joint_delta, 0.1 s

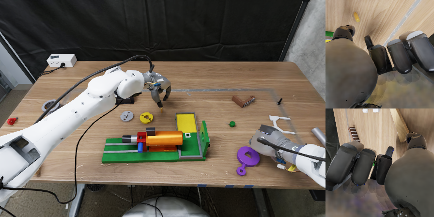R joints -100 -66 11 -128 -87 14 21, 413 -354 40, 39 -60 -70, -84 -55 0, 36, tips -59 -143 228, -56 -187 227, -27 -140 130, -8 -146 122, 9 -152 116. L joints 20 28 49 -86 54 -4 -33, 612 27 69, 3 8 -100, 95 -31 0, 25, tips -58 154 217, -59 189 218, -28 152 127, -8 158 118, 9 162 111. Camera 64 4 642, 67 3 -74, 2 -100 -2

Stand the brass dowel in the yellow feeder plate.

R500500500500500500500503t500499500i500501500 L502493509527508496525499i500500500
